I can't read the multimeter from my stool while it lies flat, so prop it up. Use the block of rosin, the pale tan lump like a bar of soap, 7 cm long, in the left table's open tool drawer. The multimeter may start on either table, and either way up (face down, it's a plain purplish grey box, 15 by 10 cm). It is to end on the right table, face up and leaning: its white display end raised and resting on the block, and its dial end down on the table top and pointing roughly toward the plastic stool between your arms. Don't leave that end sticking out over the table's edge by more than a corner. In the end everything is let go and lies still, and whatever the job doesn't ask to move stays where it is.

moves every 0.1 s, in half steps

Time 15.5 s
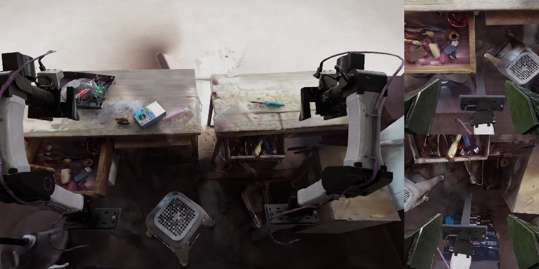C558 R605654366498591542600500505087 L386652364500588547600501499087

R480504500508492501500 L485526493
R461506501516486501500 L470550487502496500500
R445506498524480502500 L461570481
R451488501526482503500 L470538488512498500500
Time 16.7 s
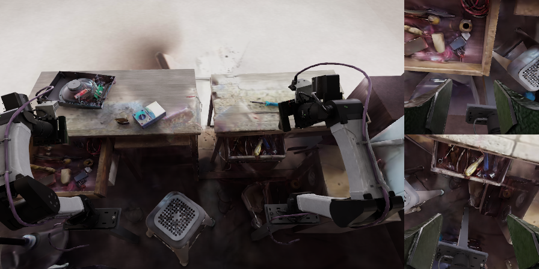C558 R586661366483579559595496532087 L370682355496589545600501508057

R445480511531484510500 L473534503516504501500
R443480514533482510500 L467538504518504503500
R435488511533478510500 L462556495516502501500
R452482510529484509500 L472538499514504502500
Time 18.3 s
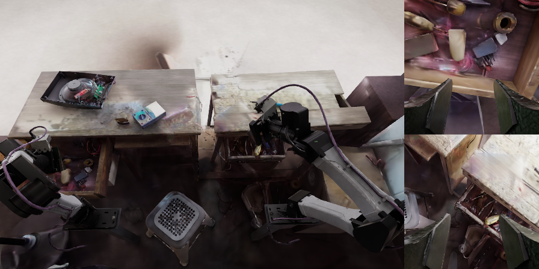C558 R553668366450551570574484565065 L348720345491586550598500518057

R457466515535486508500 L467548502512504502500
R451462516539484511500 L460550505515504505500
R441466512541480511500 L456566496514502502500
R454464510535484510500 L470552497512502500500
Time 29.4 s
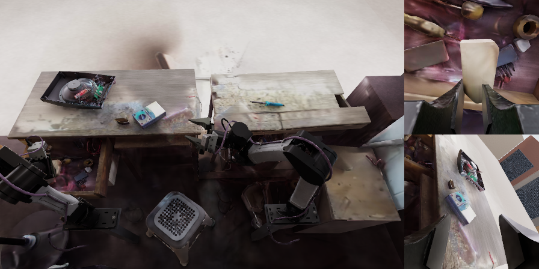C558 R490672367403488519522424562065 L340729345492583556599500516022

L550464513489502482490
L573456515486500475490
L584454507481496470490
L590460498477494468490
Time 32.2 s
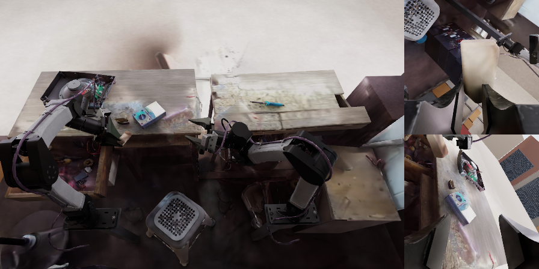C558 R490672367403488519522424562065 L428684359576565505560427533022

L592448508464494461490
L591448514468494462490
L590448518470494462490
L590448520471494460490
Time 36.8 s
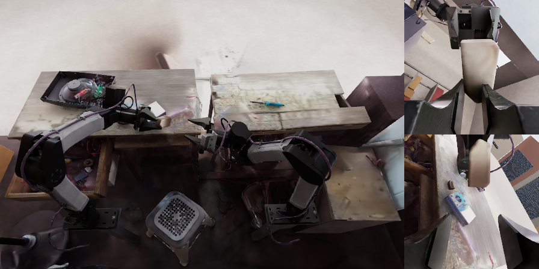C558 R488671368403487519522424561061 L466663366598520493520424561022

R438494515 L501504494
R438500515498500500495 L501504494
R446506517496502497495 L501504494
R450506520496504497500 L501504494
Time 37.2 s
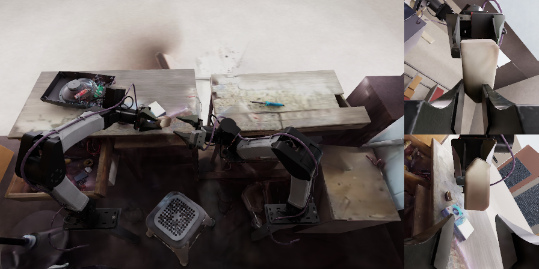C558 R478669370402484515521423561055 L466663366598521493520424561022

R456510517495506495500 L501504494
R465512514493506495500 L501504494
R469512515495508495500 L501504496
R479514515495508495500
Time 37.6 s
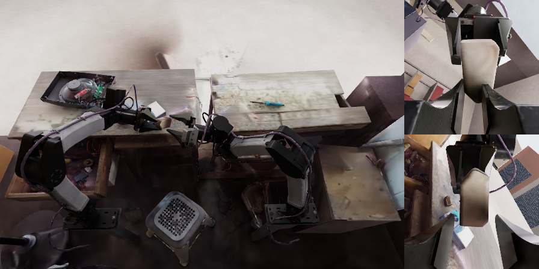C558 R471668371402484514521424561055 L467663366598520492521424562022

R481518513495508495500
R483516513495506495500
R479512513495506495500
R480512511495506495500
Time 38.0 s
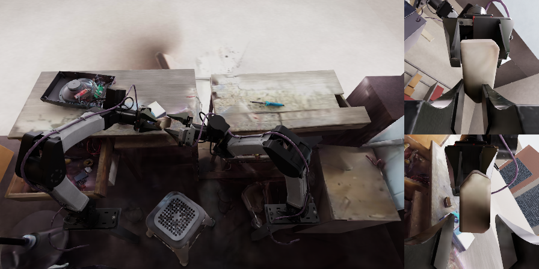C558 R469668372402484515521424561055 L466663365598520492520424562022

R480512511495506495500
R482514509495506495500
R488516510495508495500
R494518509497508495500
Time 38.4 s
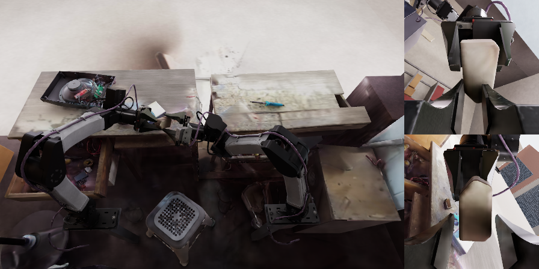C558 R467667372402484515521424562055 L467663366598520492520424561022

R496516509497506495500
R498516510497506495500
R499514508497506495460
R499512508497506495460
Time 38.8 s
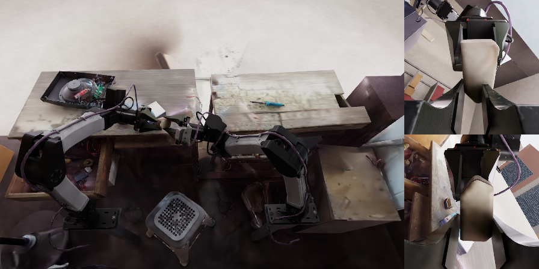C558 R466668372402485515521424562039 L467663366598520492520424561022

R499514508497506495461
R500508512498508498475
R500508512498508498475
R500508512498508498475
R500508512498508498490
R500508512498508498490
R500508512498508498490
R500508512498508498490
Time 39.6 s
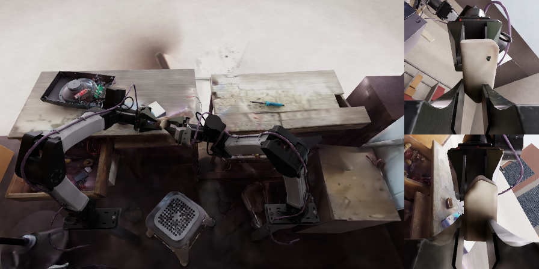C558 R466669371402486515520424562025 L467663366598519492520423560022

R500506510498506498490
R500506510498506498490
R502506511
R502506511
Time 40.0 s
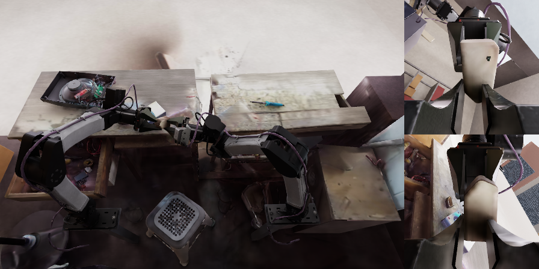C558 R466669372402486516521424562025 L466663366598519492520423561022

R503506509
R503506509
R503504509
R503506509
R503506509 L502502498498502500540
R503506509 L502502498498502500540
R503504507 L502502498498500500538
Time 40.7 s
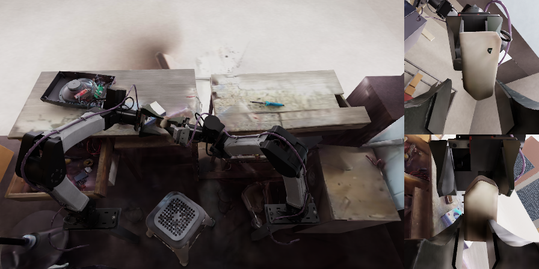C558 R466671373403488519521425562025 L467663365598519491521423561060

R502494498 L499502504498498500507
R501484494503496505490 L497502506
R501484494503494505490 L497500506
R501482492503494505490 L499500506
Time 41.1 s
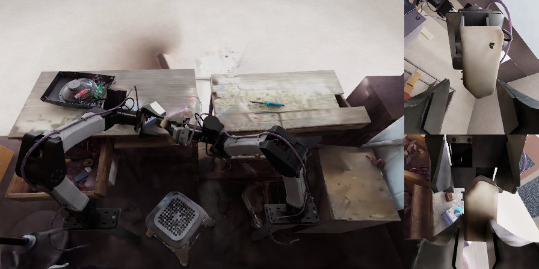C558 R466672374403489521522425562025 L467664365598519491521425563064

R501482492503494505490 L499500506
R501484492503494505490 L499500506
R499484492503494505490 L499498506
R499484492503494505490 L499498506
R499484492503492505490 L499498506506498499500
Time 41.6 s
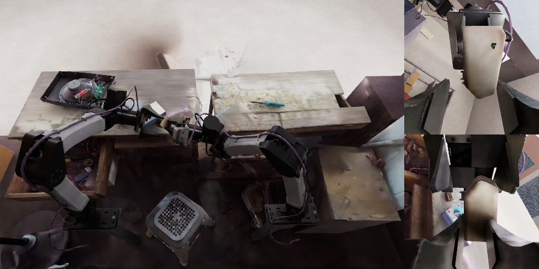C558 R466672374403489521522425562025 L467664365598519491521425563064

R522488488503492505490 L468492509506498499512
R545492486503492505490 L439488513506498499512
R566496481503492505490 L416480514506500499507
R562480481505492507490 L428478518508498499500
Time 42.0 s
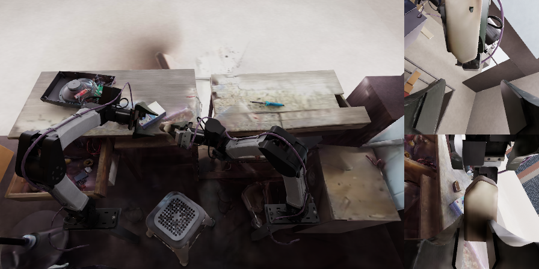C558 R470681374403496523518426565025 L460662367598520492520425562076

R567450498502496511490 L427484509506502499511
R568430508498500512490 L423490500502504500511
R571438511492500509490 L418488504500502500507
R574462519483504503490 L427500513506500509500
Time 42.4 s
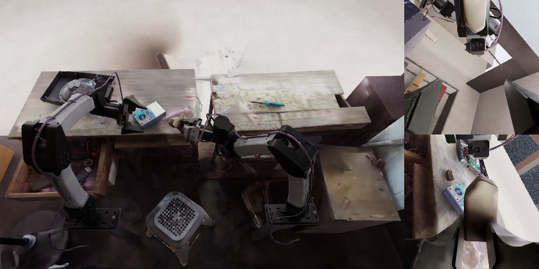C558 R480677379404496529523427565025 L449662371598521492521423560086

R575490525474506495490 L449508515513502519500
R568504520473504493490 L466514520518504524500
R571510523469506492490 L470528533521502532500
R573508523469506492490 L467540547520500538500
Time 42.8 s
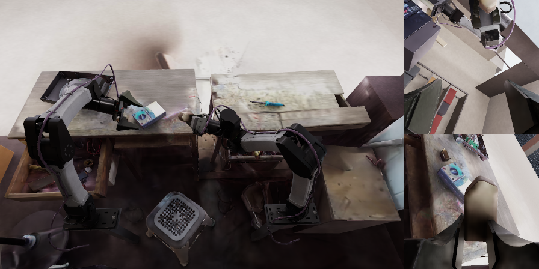C558 R489681387408506538525434571025 L445662375596529493528419552086

R568504520471506493490 L467544551518498538500
R569504522468506494490 L466548555520498538500
R569502524468508494490 L466550557521498540500
R561494521472506497490 L466546557522496538500
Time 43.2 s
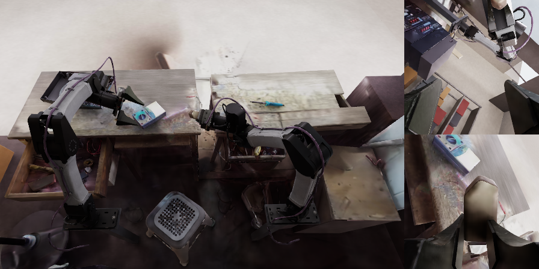C558 R500689394413521545527443578025 L444667383590542496540420544086

R560484527474508497490 L463548560523496541500
R560474531474508499490 L462550566525496541500
R554466528477508502490 L463548569526496539500
R558472531476508500490 L461550570528496539500
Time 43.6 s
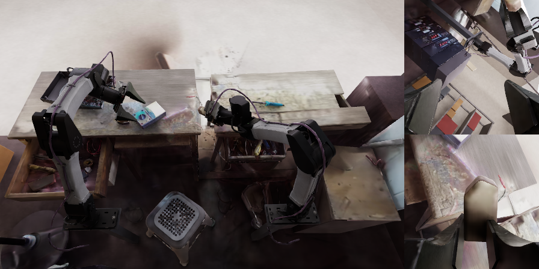C558 R511693402420533550531451582025 L442672390583555501551423538086

R558480529472508499490 L461552572529498542500
R552482528474508499490 L463548571529498540500
R554494530472508499490 L463548573531498540500
R556510528466510496490 L460550574531498542500
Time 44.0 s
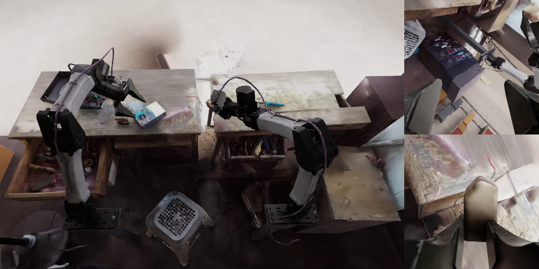C558 R520691410427541554537457583025 L439678398574567508562428531086

R552522526466508496490 L463546573529498540500
R556532526462510495490 L464546575531498540500
R560538527461512493490 L464548577533498542500
R554532526462512495490 L464544575531498540500
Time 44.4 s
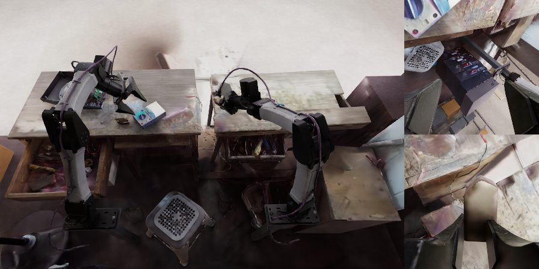C558 R529696418435553553541466585025 L436683405564576515572435524086

R558530529464514496490 L463544581533498542500
R562532529463516493490 L461544584535498543500
R557530524465514494490 L461542580533498540500
R562534527463516493490 L459540584535498543500
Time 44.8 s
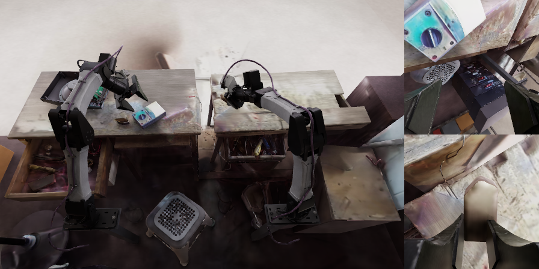C558 R537699426442563552547473584025 L435689412554581522580443517086

R565536524461518493490 L458540590537498543500
R561534523465516494490 L458534588535498541500
R563538521463518493490 L458534590535496543500
R566542520459518493490 L455534594537496545500
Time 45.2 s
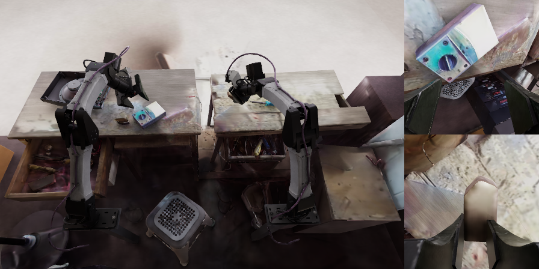C558 R548704435453574548554480582025 L433695421540586531589455510086

R556538514462518495490 L456530588535496543500
R545562498468512498490 L454530589537496543500
R530584477471508501490 L453528593539496543500
R516586478477506504490 L453524593539496542500
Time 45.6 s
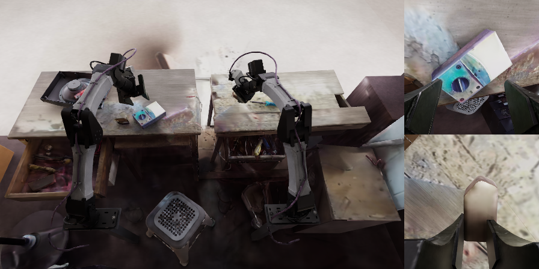C558 R555711439461581543558485580025 L431701428528587540594467505086

R505566481482504507490 L454526599539496543500
R502544486488502510490 L452524597539494543500
R500522490492502511490 L455520596537494541500
R499512496496502511490 L458506576533494532500
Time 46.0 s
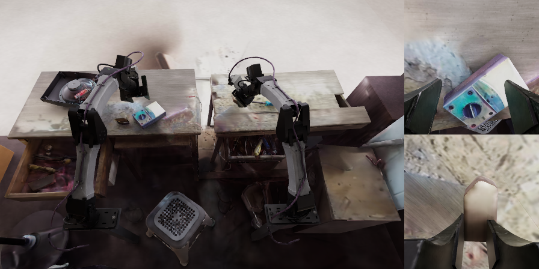C558 R555717437462584539558488581025 L429708436517586548598481500086

R499510496496502511490 L459500572531494530500
R499510496496502511490 L459496568530492528500
R499510494496502511490 L462502564528492527500
R499510494496502511490 L465506559524492525500
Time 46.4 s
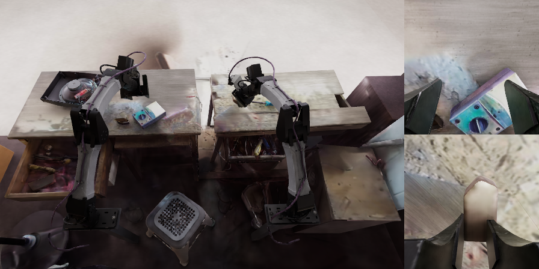C558 R555717437462584540558488581025 L427709441511583554599488499086

R499510494496502511490 L467504557522494524500
R499508496496502511490 L466500555522492522500
R499506496496502511490 L466496555524492523500
R497504495496502511490 L466492553524492523500
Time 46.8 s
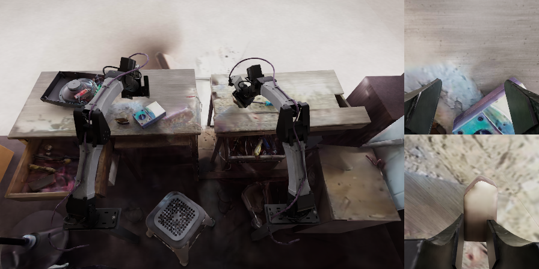C558 R556718437462584539558488581025 L426711444507582557600493498086

R495502495496502511490 L469490549523492520500
R493502495496502511490 L471494539517492517500
R493502495496502511490 L471498536516492515500
R493502495496502511490 L472496534514492513500
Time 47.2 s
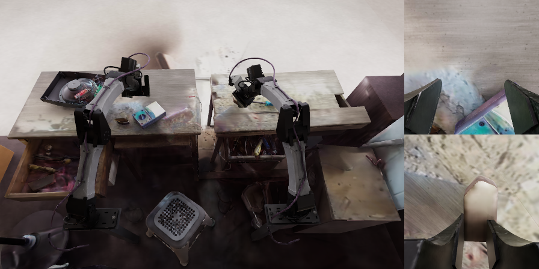C558 R556718437462584540558488580025 L426711445505580559600495498086

R493502495496500511490 L472492534514492513500
R493502495496500511490 L472492532514492513500
R493502495496500511490 L472492532514492513500
R493502495496500511490 L472490532514492513500
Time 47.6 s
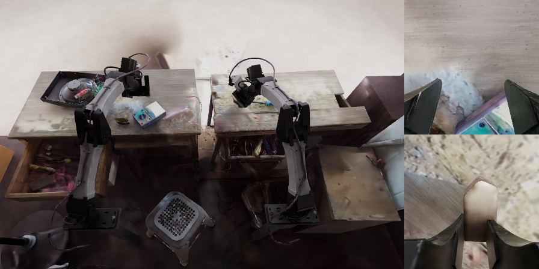C558 R556718437462584540559488580025 L426712445505580559600496498086

R495502495496500511490 L472490532514492513500
R493502495496500511490 L472490532514492513500
R493502495496500511490 L472490532514492513500
R491502494496500511490 L472490532514492513500
R489502494496500509490 L474488530514492511500
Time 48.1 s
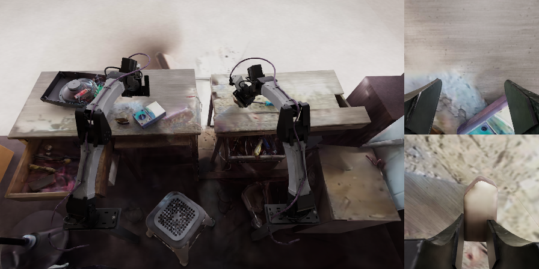C558 R557718437462584540559489580025 L425712447502579561600498499086

R489502494496500509490 L480486523511494508500
R491502492496498509490 L485486516509494506500
R491502494496498509490 L488490510506496503500
R489502494496498509490 L488494508
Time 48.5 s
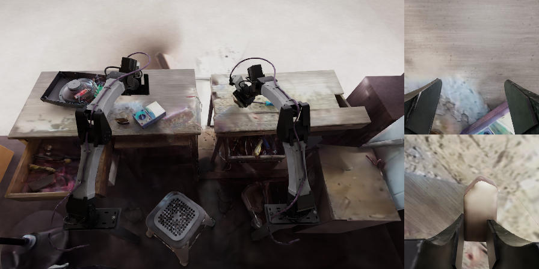C558 R557718437462584540559489580025 L424711449500577563600500500086

R491502494496498509490 L491496506
R491502494496498509490 L491494505
R489502494496498509490 L491496505
R489502494496498509490 L491496505
R491502494496498509490 L491494505
R491502494496498509490 L489496504
R489502494496498509490 L489496504
R491502494496498509490 L491496505
R491502494496498509490 L491496505
R491510494496498509490 L495486505
R489520494496498509490 L499476508
R491524494496498509490 L499510504
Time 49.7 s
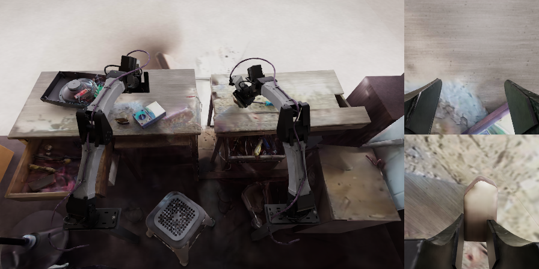C558 R557719437462584540559489580025 L424708451500575566600500500086

R491526492496498509490 L495552493
R489520494496498509490 L495570483491496503500
R491514496498498510490 L497542491
R490508498498498510490 L500502510510498500500
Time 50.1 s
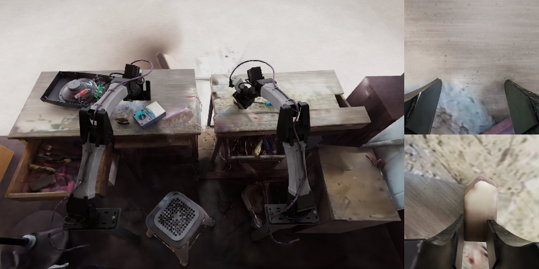C558 R557721437462584540559489580025 L424722448499580560600501500086

R491508496496498509490 L503482515514498499500
R489506494496498509490 L501480504508498499500
R489506494496498509525 L518478479
R491506494496498509525 L534474459
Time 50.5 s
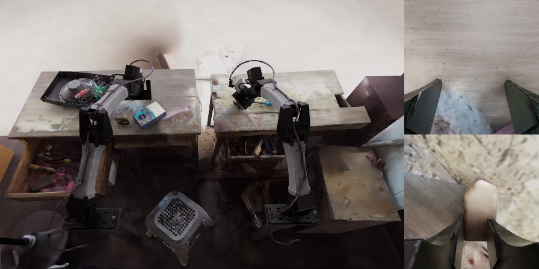C558 R557721437462584540559489580026 L424722450499577564600501500086

R491506494496498509523 L550476446
R489508494496498509500 L564476438
R494478491496498509500 L558476445
R496448487496498509500 L548480448
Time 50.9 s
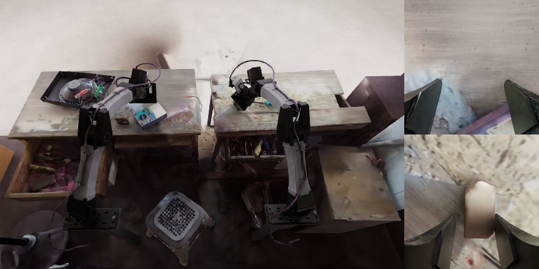C558 R557721437462583540559489580049 L432721444499576565600502499086

R499420484494498509500 L542486447
R499416486496498509500 L531490453
R499400484496498509500 L529492448
R501402474494498509500 L531496442494498499500
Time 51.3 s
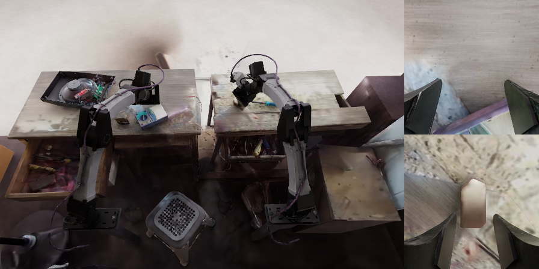C558 R557712438462583541560488579049 L436720441498574567600502501086

R501396472494498509500 L531496439492500499500
R501402470494498509500 L532498437490500498500
R499426469492496509500 L524502445490502498500
R497450469492496509500 L518504442490500500500
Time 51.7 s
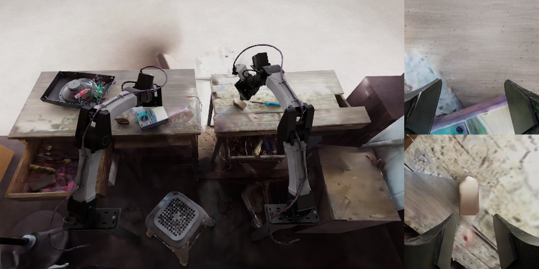C558 R558701438462582542560488579049 L440719437498573568600501502086

R495470471490496508500 L515506438488500500500
R497482473491496506500 L516506434488502500500
R496480477493496507500 L516506432487502502500
R495478481495496507500 L513508437486502501500
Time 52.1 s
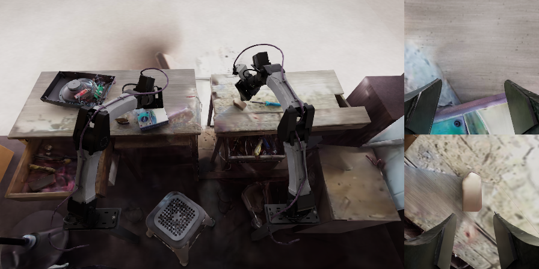C558 R558701437462583540560489579049 L441718434498572569600500502086

R495476483497496508500 L509510441486502501500
R493476484497496508500 L505510440486502501500
R493476484497496508500 L503510436485502503500
R495476485497496508500 L502512433485504503500
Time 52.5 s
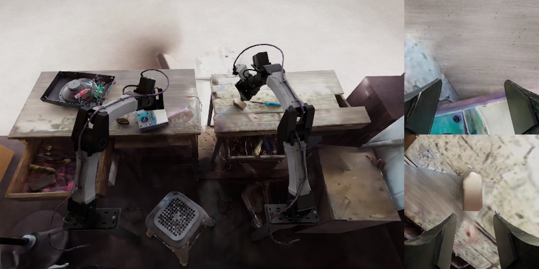C558 R558701436462583540560490579049 L442718432498572570600500503086

R494476487499496508500 L501512439483504503500
R492476486499496508500 L500512445483504503500
R492478486497496508500 L497514451483504505500
R492478486497496508500 L497514451483504505500
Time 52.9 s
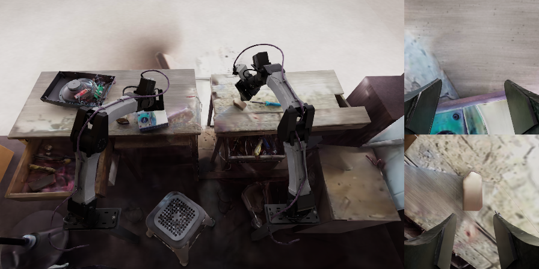C558 R558701436462583540560490579049 L443718431499571570600499503086

R494476487499496508500 L499514451483504505500
R494480487497496508500 L499514451483504505500
R493482484497496508500 L497514451483504505500
R493482484497496508500 L497514451483504505500
R495482485497496508500 L497514451483504505500
R493482484497496508500 L497514451483504505500
R493482484497496508500 L497514451483504505500
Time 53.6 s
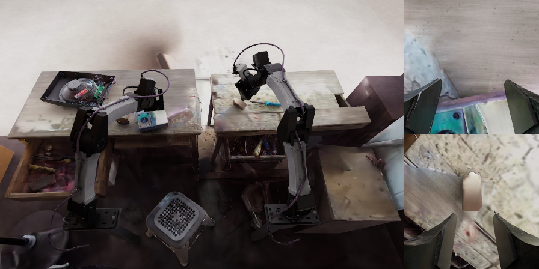C558 R558700437462583540560489579050 L443717430499572570600499502086

R495482485497498508500 L498512457485502503500
R495482485497496508500 L496512465485502503500
R493482484497496508500 L495514473487502504500
R493482484497496508500 L494514477489502504500
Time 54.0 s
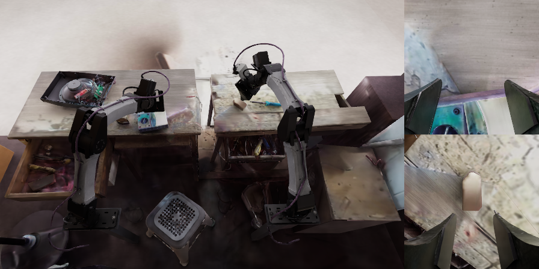C558 R558700437462583540560489579050 L443717428499572569600500502086

R495482485497496508500 L494514477489502504500
R495482485497496508500 L494514477489502502500
R495482485497496508500 L494514477489502502500
R495482485497496508500 L494514479489502502500
R493482484497496508500 L493514481489500504500
R495484485497498508500 L493514481489500504500
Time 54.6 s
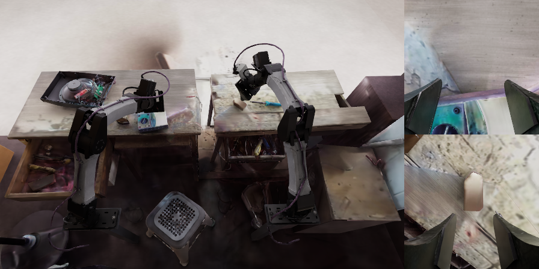C558 R558700436460583539560491580050 L443717428499573569600500502086

R496484487497498506500 L493514481489500504500
R498484489 L495514481489502502500
R498484489 L493514481489502502500
R497484491 L493514481489502502500
